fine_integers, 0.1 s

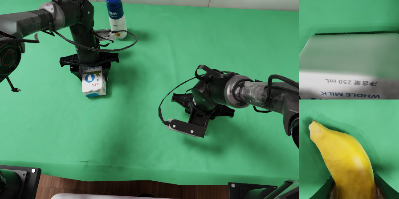R 238 -172 15, 11 -8 -99, 24 97 -6, 30. L 326 149 21, -32 -4 -94, 16 -99 -1, 62. Camera 5 -42 695, 36 2 -93, 7 -100 0
23834,-17221,1550,3669,30000,-1064,2990,32586,14879,2053,30735,2568,-5188,6200

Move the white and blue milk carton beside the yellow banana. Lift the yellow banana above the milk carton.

23919,-17412,1556,3928,29969,-1076,1918,32390,15176,2243,30708,2553,-5425,5270
